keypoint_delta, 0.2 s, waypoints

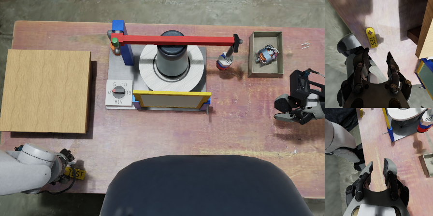R 314 823 134, -77 64 -10, 22 41 89, 30. L -294 959 -13, 1 100 0, 36 -1 93, 45. Camera 1067, 0 98 17, 100 0 0

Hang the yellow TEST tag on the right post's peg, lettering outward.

R500500500501502504499498496 L491511493498500503501499492
